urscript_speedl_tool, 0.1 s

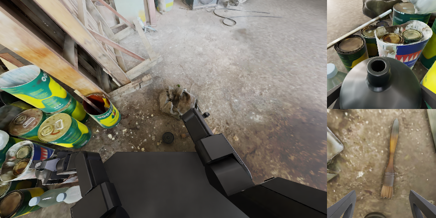R 186 680 264, 14 99 7, 44 1 -90, 69. L -507 559 19, -93 35 -13, -13 1 99, 82. Base. Camera 785, 0 86 50, 100 0 0

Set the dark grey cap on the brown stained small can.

speedl(in_tool([-0.011, -0.001, 0.019, 0.01, -0.02, 0.14]), a=5) # right
rq_move(76) # right
speedl(in_tool([-0.045, -0.048, 0.020, 0.28, -0.19, -0.19]), a=5) # left
rq_move(150) # left
set_base([0.000, 0.000, 0.00])
